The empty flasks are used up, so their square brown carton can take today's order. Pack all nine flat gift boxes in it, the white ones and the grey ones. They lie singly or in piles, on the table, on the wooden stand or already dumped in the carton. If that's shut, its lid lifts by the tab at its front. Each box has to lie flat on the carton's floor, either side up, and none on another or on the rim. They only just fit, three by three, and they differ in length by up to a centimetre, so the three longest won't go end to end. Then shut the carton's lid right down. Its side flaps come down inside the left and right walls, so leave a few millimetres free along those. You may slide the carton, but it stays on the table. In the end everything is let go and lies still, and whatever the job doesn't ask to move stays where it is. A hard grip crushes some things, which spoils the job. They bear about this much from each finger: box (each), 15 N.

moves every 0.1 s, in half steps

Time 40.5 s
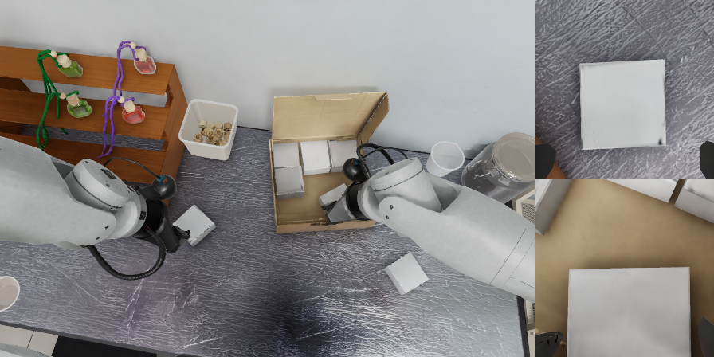C566 R540694320482593533588500547072e605608246 L455680304522595521570500429075e410546274

R500524500
R500528496
R500526498
R500514498500500500495
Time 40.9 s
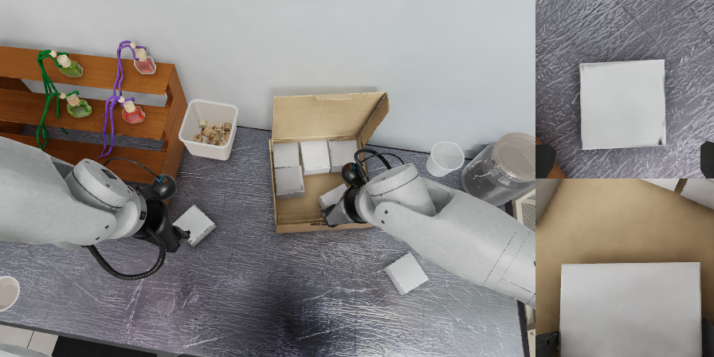C566 R539699320482593533588500547071e604610246 L455680304522595521570500429075e410546274

R500506498500500500495e502490506
R500500500500500500491e502488506
R502496502502500500491
R500496504502500500491
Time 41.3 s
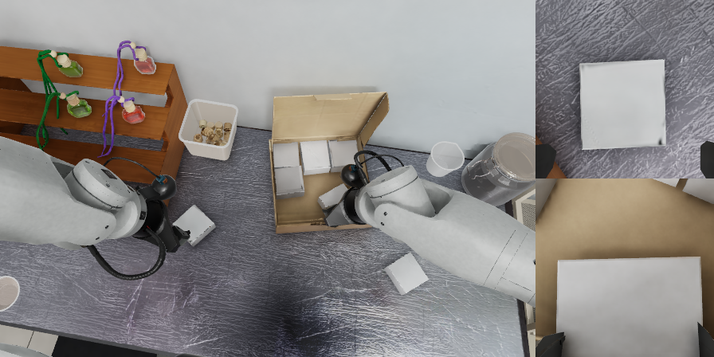C566 R540699320482593533588500547062e605609247 L455680304522595521570500429075e410546274

R500498500500500500491
R500498500500500500495
R500498502500500500495
R501474508500500500495
